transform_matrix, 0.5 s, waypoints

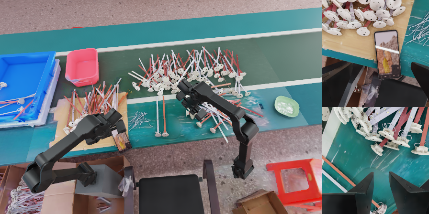R 329 -151 126, 17 4 -98, -76 -63 -16, 22. L 188 279 158, 28 9 -96, 35 -94 2, 85. Camera -140 21 976, 50 -1 -87, -4 -100 -1
right matrix: 0.626 -0.761 0.172 0.329 -0.776 -0.630 0.036 -0.151 0.081 -0.156 -0.984 0.126; gripper: 0.022
left matrix: 0.896 0.345 0.278 0.188 0.335 -0.938 0.086 0.279 0.291 0.017 -0.957 0.158; gripper: 0.085

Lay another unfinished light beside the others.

right matrix: -0.185 -0.973 0.141 0.410 -0.982 0.187 0.003 -0.279 -0.029 -0.138 -0.990 0.132; gripper: 0.021
left matrix: 0.896 0.345 0.278 0.188 0.335 -0.938 0.084 0.279 0.290 0.018 -0.957 0.157; gripper: 0.086
